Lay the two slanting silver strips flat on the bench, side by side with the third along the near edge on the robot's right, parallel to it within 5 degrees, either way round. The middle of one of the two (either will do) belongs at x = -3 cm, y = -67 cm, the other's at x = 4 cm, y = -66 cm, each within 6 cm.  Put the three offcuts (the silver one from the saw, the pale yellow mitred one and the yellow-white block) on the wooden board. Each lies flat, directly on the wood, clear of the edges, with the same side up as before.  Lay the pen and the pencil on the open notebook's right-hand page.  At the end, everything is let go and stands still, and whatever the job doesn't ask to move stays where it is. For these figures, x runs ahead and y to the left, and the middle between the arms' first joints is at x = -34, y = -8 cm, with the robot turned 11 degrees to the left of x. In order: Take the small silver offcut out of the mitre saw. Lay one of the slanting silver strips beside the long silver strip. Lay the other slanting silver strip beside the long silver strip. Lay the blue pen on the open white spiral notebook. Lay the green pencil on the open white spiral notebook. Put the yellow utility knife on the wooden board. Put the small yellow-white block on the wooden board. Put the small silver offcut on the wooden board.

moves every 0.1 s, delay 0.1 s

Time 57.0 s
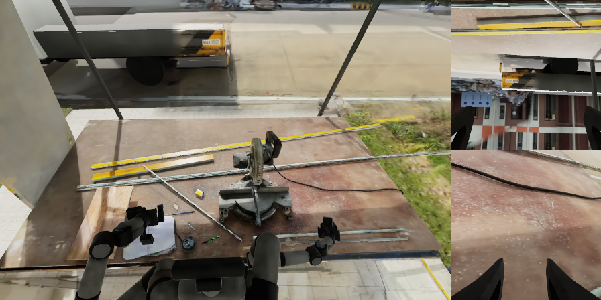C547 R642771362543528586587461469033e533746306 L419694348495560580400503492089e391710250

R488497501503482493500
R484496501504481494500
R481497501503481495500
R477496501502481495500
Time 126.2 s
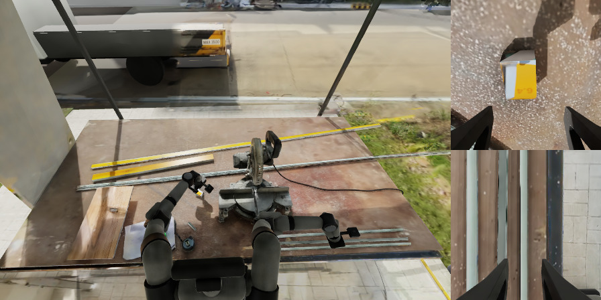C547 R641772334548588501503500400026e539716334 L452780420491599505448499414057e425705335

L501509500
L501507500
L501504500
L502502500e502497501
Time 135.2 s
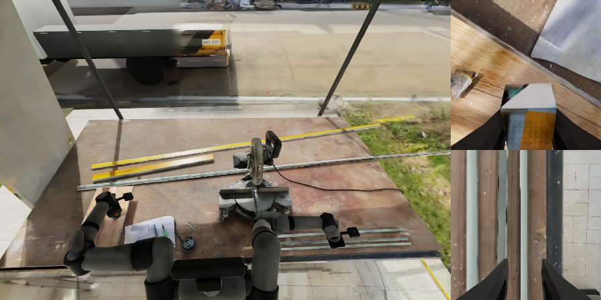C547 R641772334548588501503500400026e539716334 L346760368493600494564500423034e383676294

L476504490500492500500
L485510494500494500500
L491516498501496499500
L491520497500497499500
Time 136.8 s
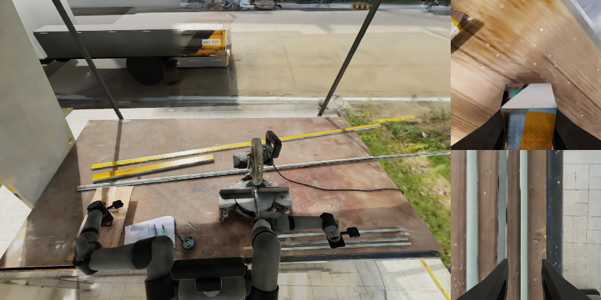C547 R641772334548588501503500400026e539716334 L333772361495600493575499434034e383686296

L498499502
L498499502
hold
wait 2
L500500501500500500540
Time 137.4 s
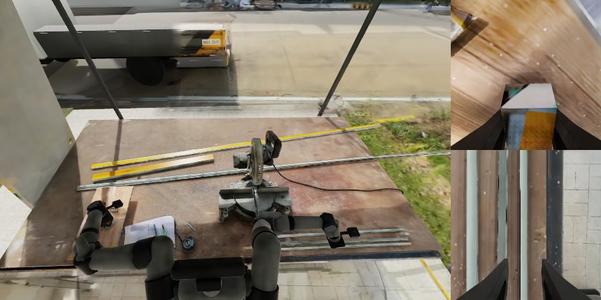C547 R641772334548588501503500400026e539716334 L333772361494600493575500434034e383686296

L500500501500500500540
L501500500500500500540
L501500500500500500523
L500500499500500500511
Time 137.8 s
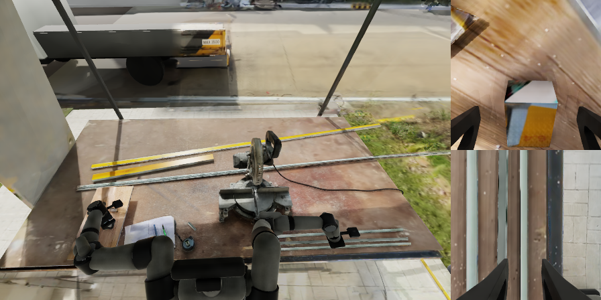C547 R641772334548588501503500400026e539716334 L333773361494600493575500434086e383687297

hold
hold
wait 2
L510482501500497498500
L520465502499495496500
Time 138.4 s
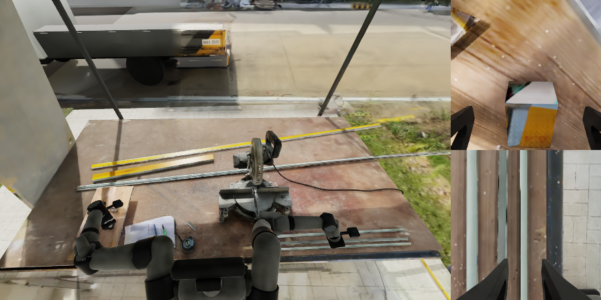C547 R641772334548588501503500400026e539716334 L334772362495600493575499434088e383686296

L527468504500493495500
L529481505501490495500
L536496501499490494500
L524502498498495496500
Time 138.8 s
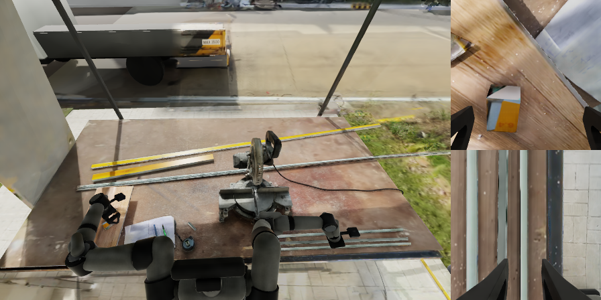C547 R641772334548588501503500400026e539716334 L347763364504600494583493445088e382678294

L523500501500495496500
L529498504501491495500
L538499504500491493500
L523500502500494496500e498505499
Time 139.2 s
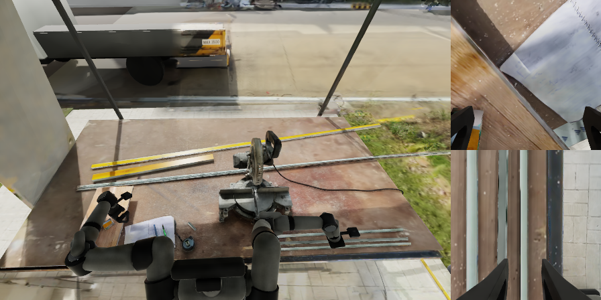C547 R641772334548588501503500400026e539716334 L356762365511599495587488452088e382678294

L524501503501494496500e498506499
L531505501500491494500
L535506498499490493500
L523503501500494496500
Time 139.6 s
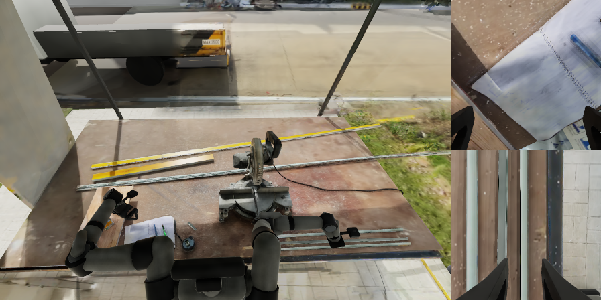C547 R641772334548588501503500400026e539716334 L368762367518598498591483461088e382679294

L525502503501495496500
L530503503501492496500
L538504503501492494500
L524504501500495496500
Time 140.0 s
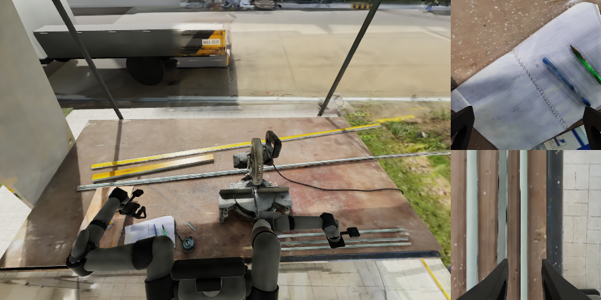C547 R641772334548588501503500400026e539716334 L379763369524597503593478470088e382681294

L524505500500496497500
L530504501500495497500
L540505502500495495500
L525505500500497497500
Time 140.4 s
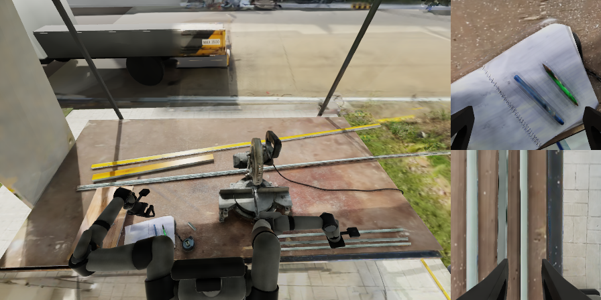C547 R641772334548588501503500400026e539716334 L391764370528596506594474476088e382684295

L525505499499499498500
L530504500499498499500
L541505502500499497500
L527505500
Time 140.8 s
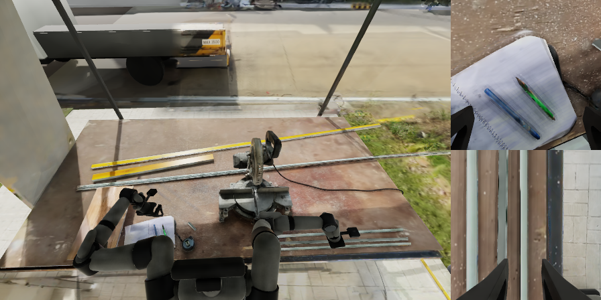C547 R641772334548588501503500400026e539716334 L402765371529595507594473479088e383688296

L525506498498502500500
L531507497497504501500
L543508497497506499500
L528503500499504500500
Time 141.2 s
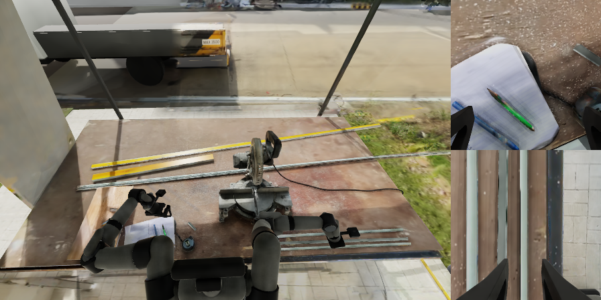C547 R641772334548588501503500400026e539716334 L413768371529596504594473478088e385693299

L526502500498506502500
L530505497496510505500e514500521
L537506498496511503500e516497523
L531503502498512506500
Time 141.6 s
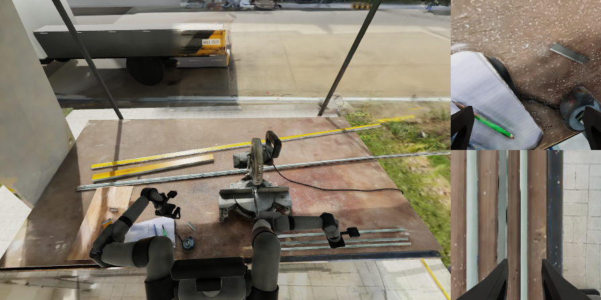C547 R641772334548588501503500400026e539716334 L425771369526596496591474469088e389696305

L527502505499514509500
L532507498496517509500
L533510495496517509500e527501527
L531510496498516510500e528495527
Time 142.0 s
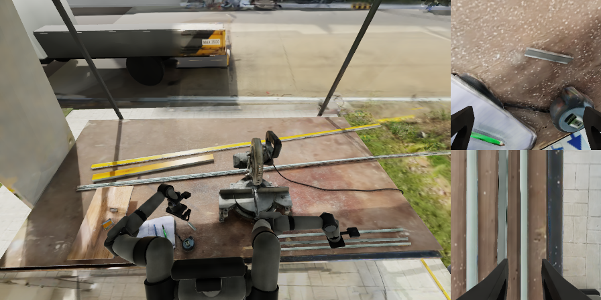C547 R641772334548588501503500400026e539716334 L437774369513598487586482452088e396699315

L527504502500514510500
L518501505501509507500
L512508499500507505500
L506512496500506506500e514492510
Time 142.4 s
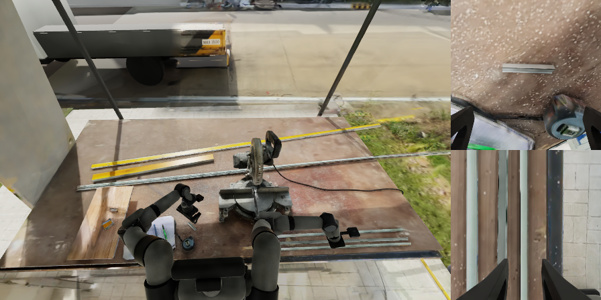C547 R641772334548588501503500400026e539716334 L446776369500599485578491438088e405698323

L505513496500506506500e514489511
L507507501501505504500
L506503506502503503500
L503504501
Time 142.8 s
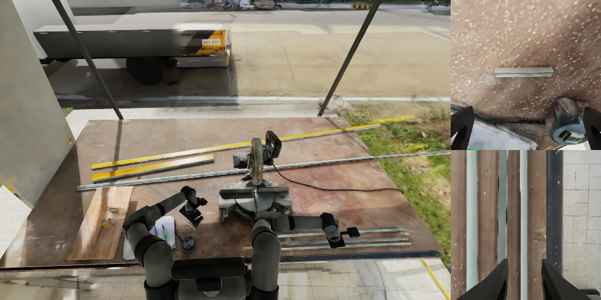C547 R641772334548588501503500400026e539716334 L448781367492599485574496433088e409696326

L499506499501501502500e506485505
L496507499e506482505
L497504501
L499503505502499501500
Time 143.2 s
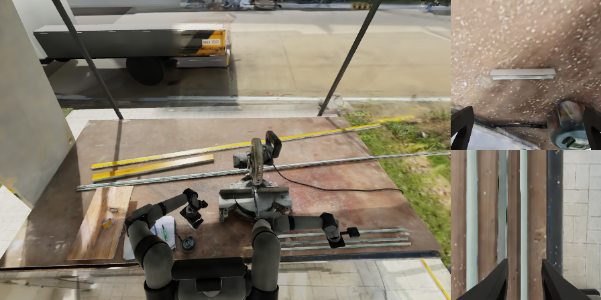C547 R641772334548588501503500400026e539716334 L447783366489598486573498432088e411693327

L499504502
L500503499e505489503
L501503497e505489503
L501499501
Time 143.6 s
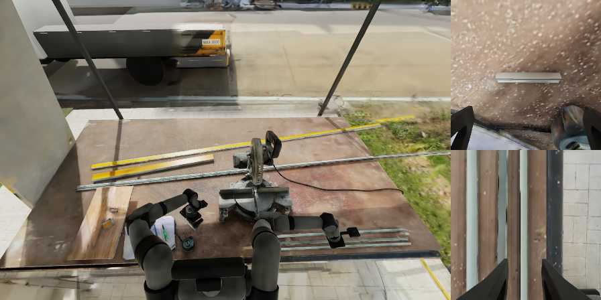C547 R641772334548588501503500400026e539716334 L447785366487598487573500432088e412692328

L503497505
L503499503
hold
hold
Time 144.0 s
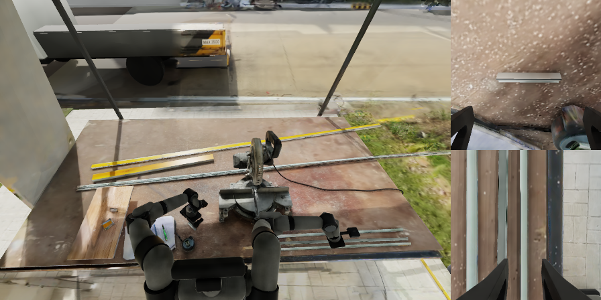C547 R641772334548588501503500400026e539716334 L447784367488598487573500432088e412691329

hold
hold
L500509500
L499517499
L499520498
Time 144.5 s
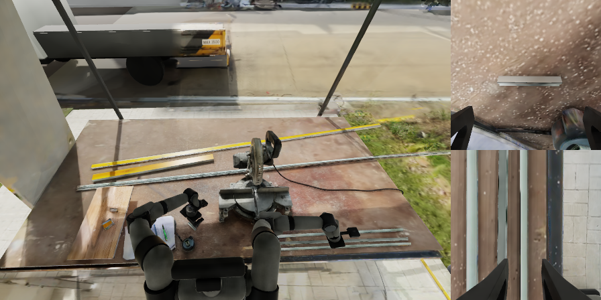C547 R641772334548588501503500400026e539716334 L447786368488599488574501432088e413691329

L499519495e508499503
L500515496e509495504
L500508500
L502504504
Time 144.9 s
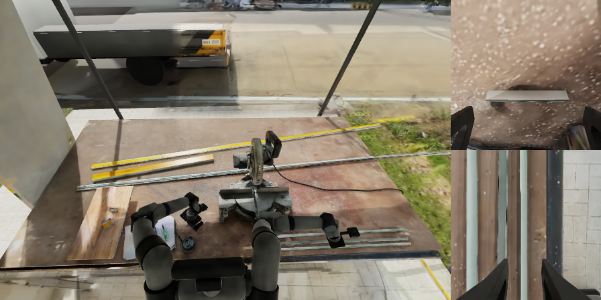C547 R641772334548588501503500400026e539716334 L447793366488598486573500432088e416692330

L500507500
L498508499
L499507497e504498501
L499506497e504496502
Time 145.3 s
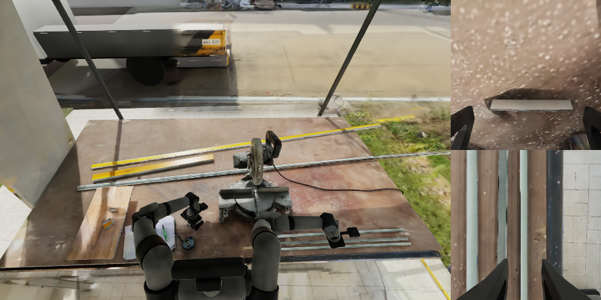C547 R641772334548588501503500400026e539716334 L447795367488598487574500432088e417693330

L499504498
L501501502
hold
hold
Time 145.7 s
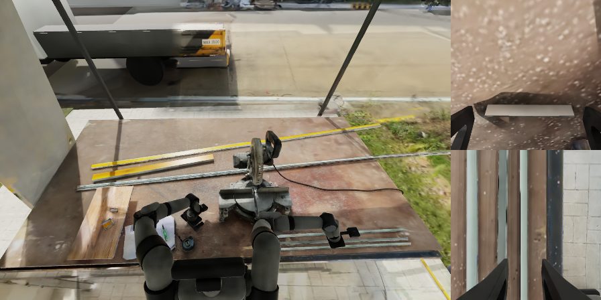C547 R641772334548588501503500400026e539716334 L447796366488598487573500432088e418692331

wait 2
L499501499500501500494
L500501499500501500494
L499500500500501500488
L499500499500500500488
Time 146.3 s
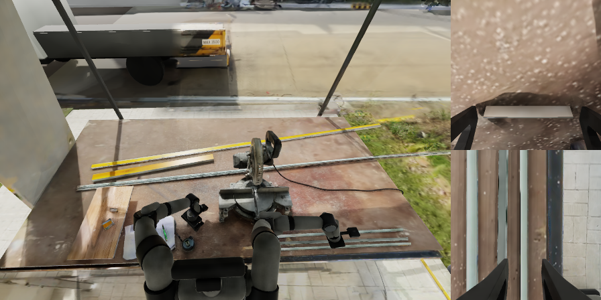C547 R641772334548588501503500400026e539716334 L447796366488598487573500432080e418692331

L499500500500500500488
L499500500500500500488
L500500500500500500488
L499500500500500500488
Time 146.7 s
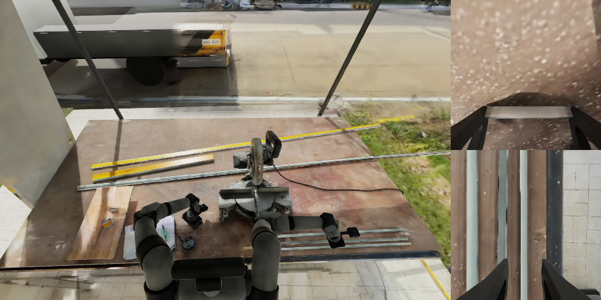C547 R641772334548588501503500400026e539716334 L447796366489598487573499432065e418692331

L499500500500500500494
L500500500500500500494
L500476499500500500494
L498452499500500500504
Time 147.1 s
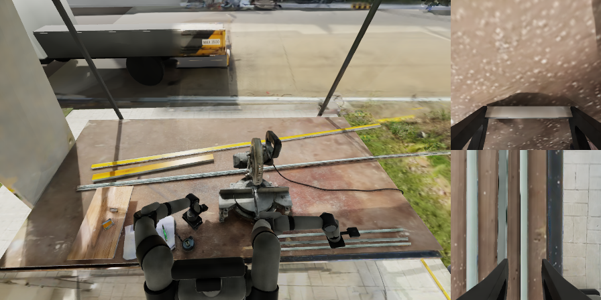C547 R641772334548588501503500400026e539716334 L447795366489598487573499432065e417691330

L485441502
L471444504502498502500
L464461500500496501500
L464475498499496500500e486470484
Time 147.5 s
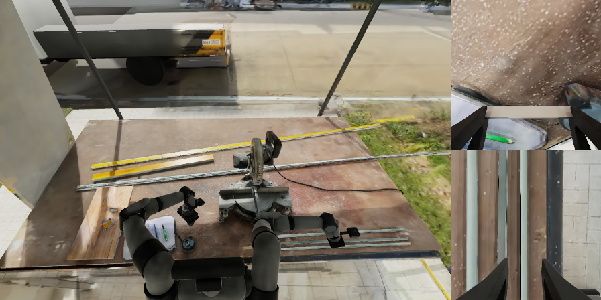C547 R641772334548588501503500400026e539716334 L442775366489599488573500432065e410678327

L463483497500496501500e488475485
L476488500
L477490503501498500500
L472493500500498499500
